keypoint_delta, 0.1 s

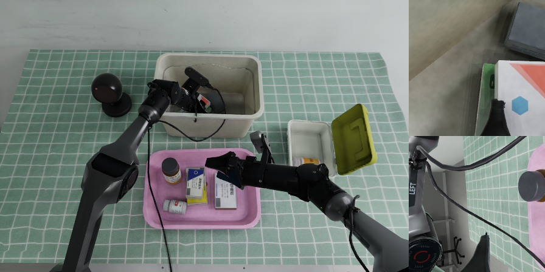R 27 673 263, -88 38 28, 39 92 -3, 70. L -25 816 545, 35 86 37, 72 0 -69, 42. Camera 862, 0 89 46, 100 0 0

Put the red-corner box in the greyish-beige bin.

R500500500499496501502504500 L500500500497500503503500497
